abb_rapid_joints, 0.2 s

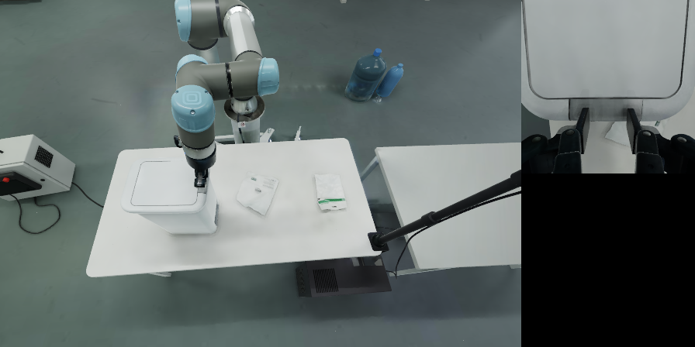R joints 123 -112 -58 -100 81 98, 638 200 360, 7 -16 -99, -90 -43 1, 38. Camera 851 481 959, -44 -19 -88, -41 91 1
MoveAbsJ [122.6,-112.4,-58.4,-100.4,81.0,98.1], vmax, fine, tool0;
g_MoveTo 38.5;

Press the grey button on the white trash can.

MoveAbsJ [122.6,-112.2,-59.8,-99.2,81.0,98.1], vmax, fine, tool0;
g_MoveTo 0.0;
